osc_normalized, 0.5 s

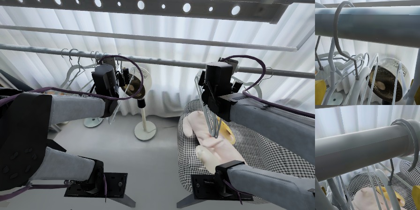R 349 -250 245, 82 -52 -23, -53 -85 2, 94. L 412 226 232, 97 24 -7, 24 -97 -1, 94. Camera -86 15 564, 66 0 -75, 2 -100 2

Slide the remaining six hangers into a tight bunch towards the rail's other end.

[-0.054, -0.366, -0.001, 0.004, -0.004, 0.005, -1.00, 0.052, 0.348, -0.001, -0.029, 0.086, 0.004, -1.00]
